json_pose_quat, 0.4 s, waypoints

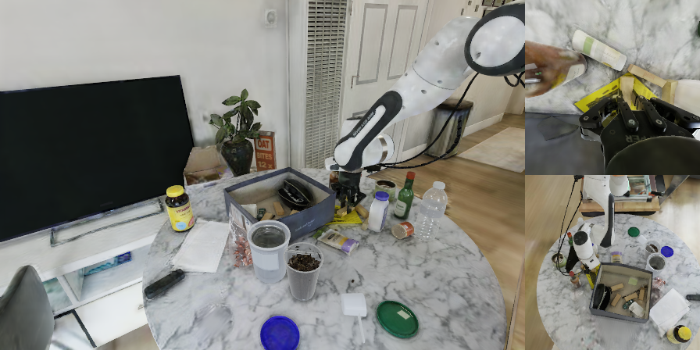R 624 -191 19, 0 1 -100, -99 12 0, 25. Camera 247 571 577, 66 -60 -45, -69 -72 -5
{"arm": {"position": [0.624, -0.191, 0.019], "rotation": [0.002, -0.663, 0.748, 0.004], "gripper": 0.025}}

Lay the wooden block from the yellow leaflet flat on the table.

{"arm": {"position": [0.610, -0.189, 0.187], "rotation": [-0.001, -0.657, 0.754, 0.003], "gripper": 0.000}}
